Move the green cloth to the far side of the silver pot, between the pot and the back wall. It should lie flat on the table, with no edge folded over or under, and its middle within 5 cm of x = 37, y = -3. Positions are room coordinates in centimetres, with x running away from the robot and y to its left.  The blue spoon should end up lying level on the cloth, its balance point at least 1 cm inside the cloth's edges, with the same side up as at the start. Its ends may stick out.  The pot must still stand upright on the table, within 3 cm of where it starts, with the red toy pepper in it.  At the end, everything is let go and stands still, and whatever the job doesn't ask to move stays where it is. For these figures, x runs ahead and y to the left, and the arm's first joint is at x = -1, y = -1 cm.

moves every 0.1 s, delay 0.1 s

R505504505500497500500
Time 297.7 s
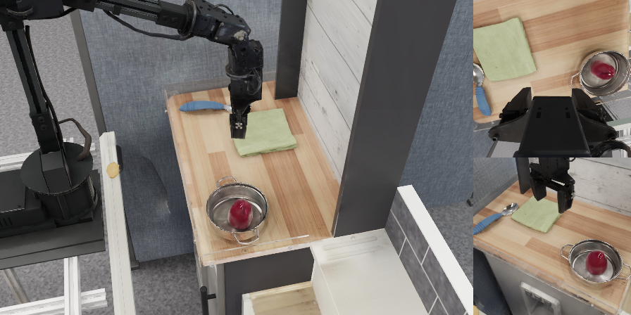C546 R499651414500600497502503600056

R513502512501494499500
R519509518501491500500
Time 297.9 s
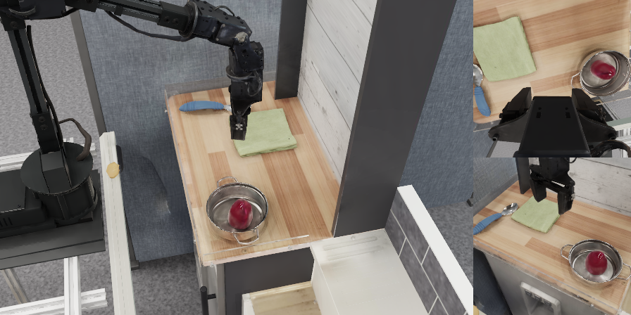C546 R499652414498600497501503600056

R525512525502489499500
R524520526503488499500
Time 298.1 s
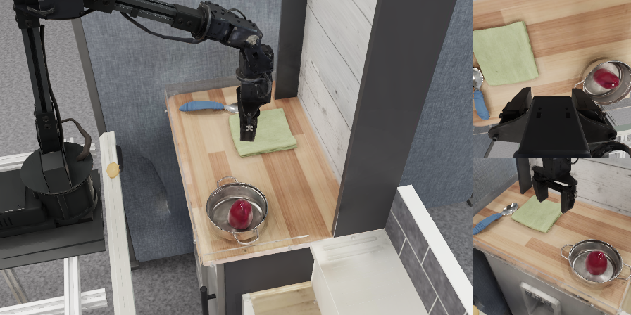C546 R503655417497600496495504600056

R523525525503488499500
R517525518502492500500
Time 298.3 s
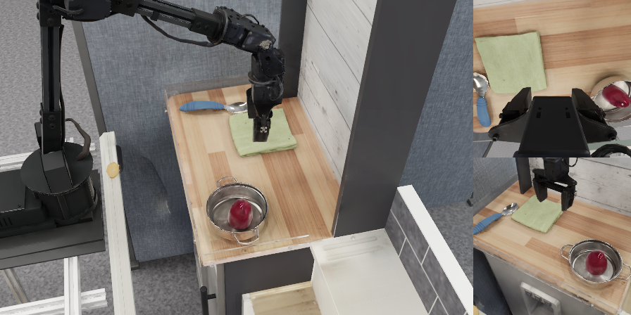C546 R507660421496600497487502599056

R512522514502494499500
R508514510502495498500
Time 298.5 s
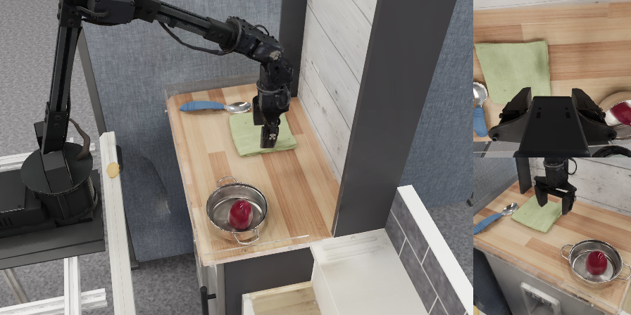C546 R510666423495600498483502598056

R505508508502497498500
R505500506502498498500
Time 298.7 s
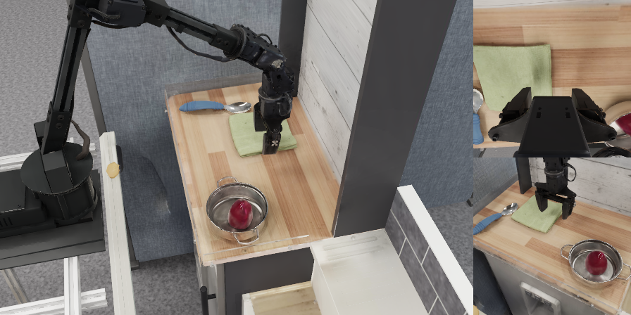C546 R510670424495600498481501598056

R504496506502498498500
R504495505502499497500
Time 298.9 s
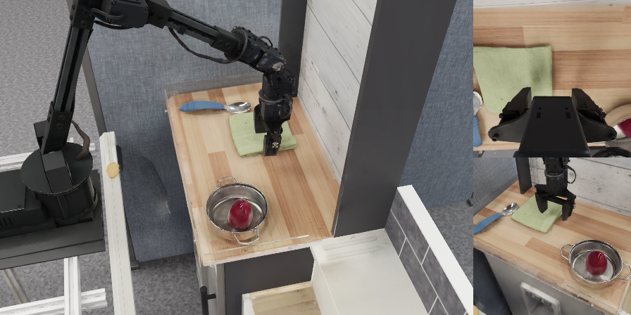C546 R510671424494600498480501598056

R504495505502499497500
R505494505501499497500
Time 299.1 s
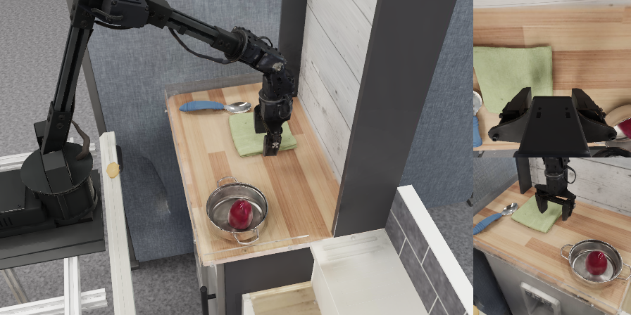C546 R510671424495600498480501598056

R504495505
R503495504
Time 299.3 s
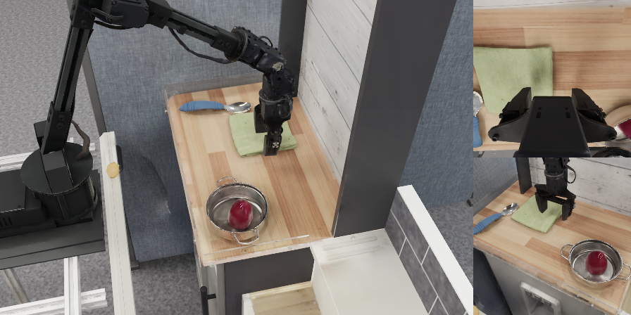C546 R511670425495600498480501598056

R502497503
R501498502
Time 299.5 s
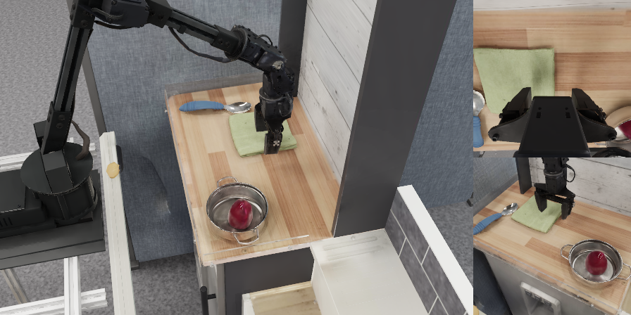C546 R511670425496600498479501598056

R501499501
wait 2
R501503500
R501506500
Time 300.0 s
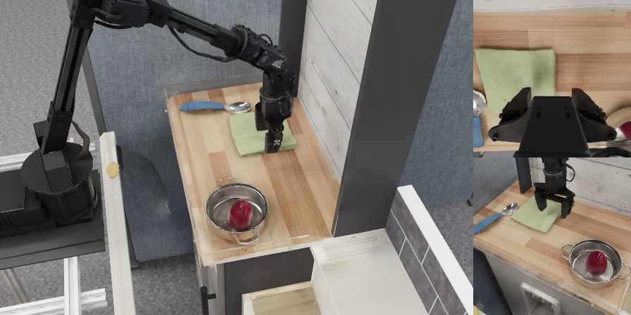C546 R511670426496600499479501598056

R499506500
R499507500
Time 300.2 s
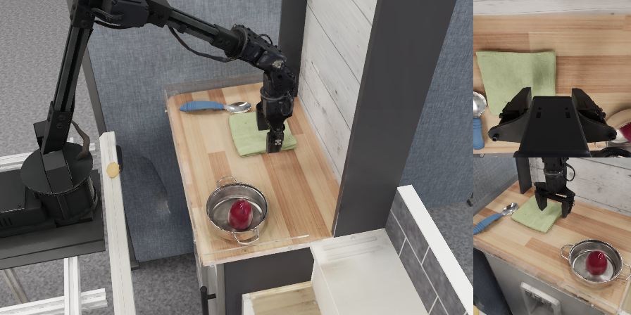C546 R512670426498600499479500598056

R499509499
R498509499
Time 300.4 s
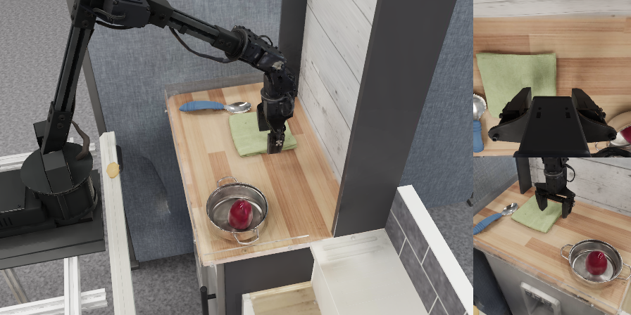C546 R512671426499600499479500598056

R498509499
R497509499
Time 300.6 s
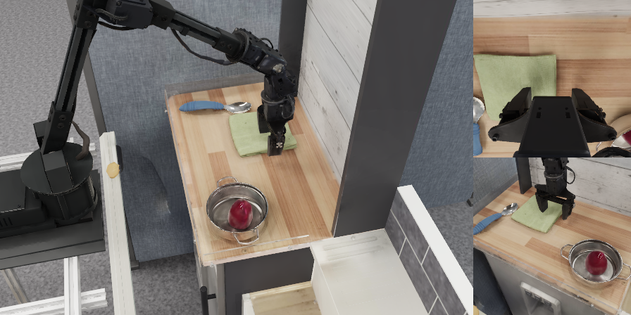C546 R513672426499600499479500598056

R497509499
R497509499
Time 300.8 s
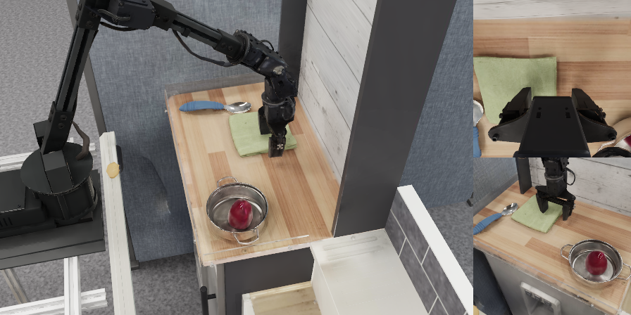C546 R513673426499600500479500598056

R497510499
R496510498
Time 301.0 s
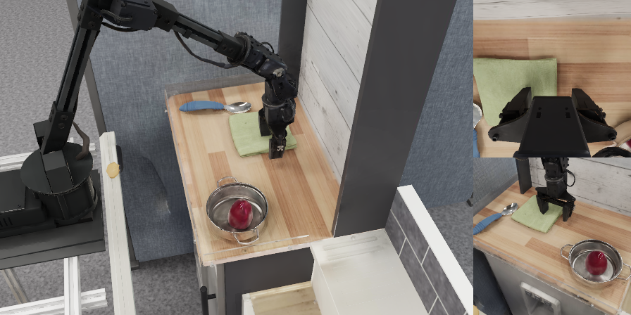C546 R513674426500600500479500598056

R496511498
R496513498
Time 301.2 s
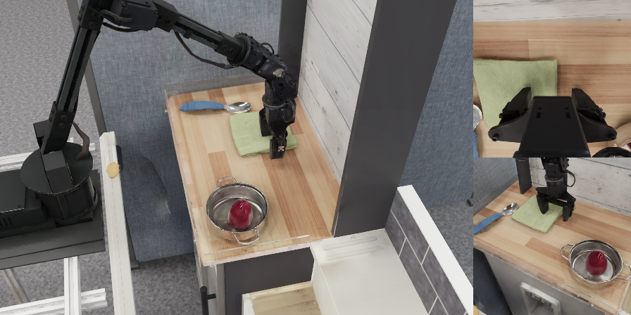C546 R514675427501600500479500598056

R500500500500500500500
R500500500
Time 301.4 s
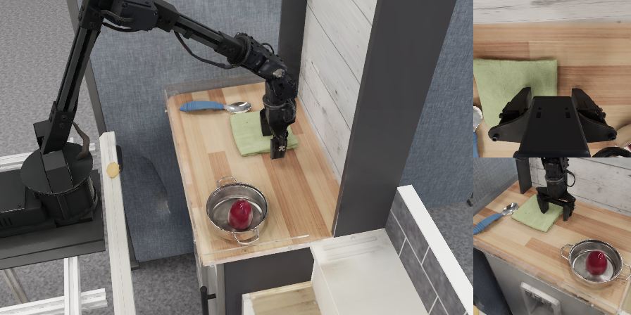C546 R514675427501600501479500598056

R498505499
R497505499
R497504499499500502460
